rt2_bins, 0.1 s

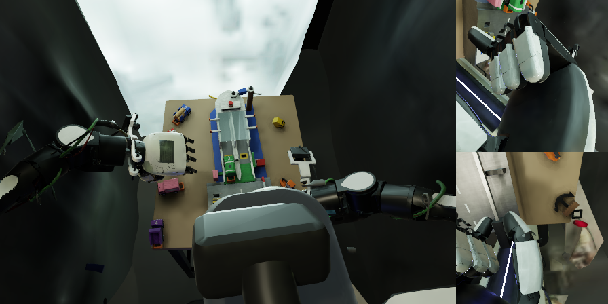R 246 -74 78, -24 0 -97, 5 -100 -2, 14, tips 44 93 64, 45 53 70, 22 75 5, 35 74 -9, 46 75 -28. L 342 165 123, -35 -6 -94, 11 -99 2, 22, tips 39 -98 71, 39 -49 73, 22 -73 14, 35 -74 -2, 50 -73 -16. Camera 22 43 765, 51 -3 -86, -4 -100 1

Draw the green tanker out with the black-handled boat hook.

0 128 127 128 128 128 128 255 128 128 128 128 128 128 128 128 128 128 128 128 128 128 128 128 128 128 128 128 128 179 128 128 128 128 128 128 128 128 128 128 128 128 128 128 128
